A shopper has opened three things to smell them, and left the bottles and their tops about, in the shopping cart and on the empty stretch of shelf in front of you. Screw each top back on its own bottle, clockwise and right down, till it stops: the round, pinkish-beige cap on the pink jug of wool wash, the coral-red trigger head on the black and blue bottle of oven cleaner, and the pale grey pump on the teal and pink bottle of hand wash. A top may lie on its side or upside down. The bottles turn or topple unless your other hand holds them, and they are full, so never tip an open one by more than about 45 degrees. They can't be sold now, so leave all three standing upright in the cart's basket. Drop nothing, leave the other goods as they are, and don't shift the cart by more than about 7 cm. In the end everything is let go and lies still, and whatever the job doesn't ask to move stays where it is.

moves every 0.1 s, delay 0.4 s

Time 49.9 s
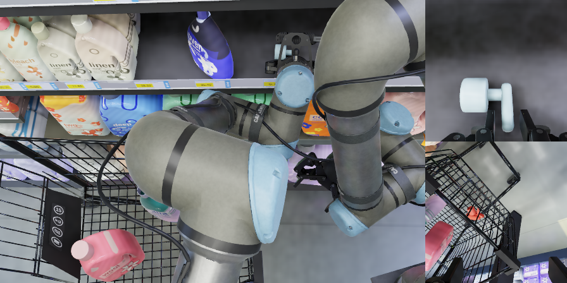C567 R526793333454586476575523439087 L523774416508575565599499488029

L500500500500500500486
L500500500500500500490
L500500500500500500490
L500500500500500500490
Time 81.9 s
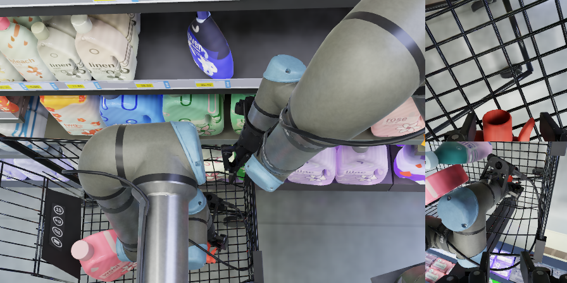C567 R485780341465583457592538498035 L459879324506599485593489465068

L500500500501500500460
L500500499501500500460
L500500499500500500460
L500500499500500500460
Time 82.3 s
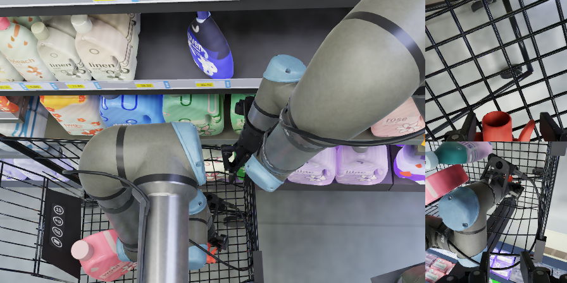C567 R485780341465583457592538498035 L459879325506599486593489465068

L500500500500500500460
hold
hold
hold
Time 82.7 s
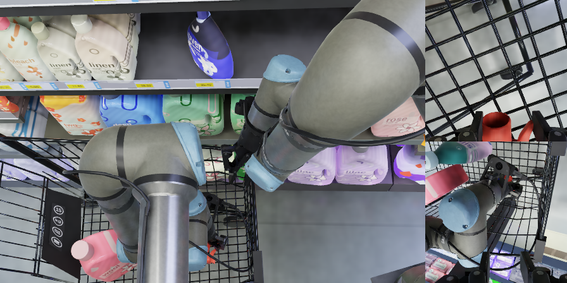C567 R485780341465583457592538498035 L459879324506599486593489465053

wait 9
R500501499500500499515 L500497501
R500502499500500499515 L500493501
R499504498500500500514 L499482503
R498505498 L498473504
R498506497 L497460506
R498507496 L497454507499498499490
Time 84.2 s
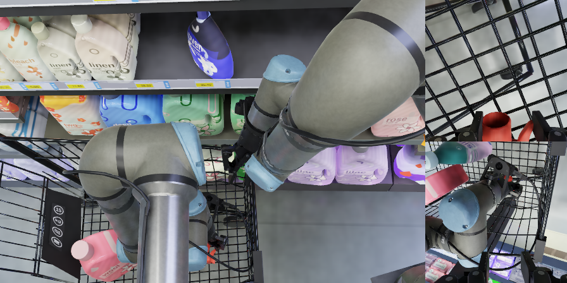C567 R485781341465583457593537498049 L459878324506599486593489465053

R497510495 L504448505496484493490
R495513493 L510448502492470487490
R495514493 L515455498487459483490
R495513493 L516464497485458482490
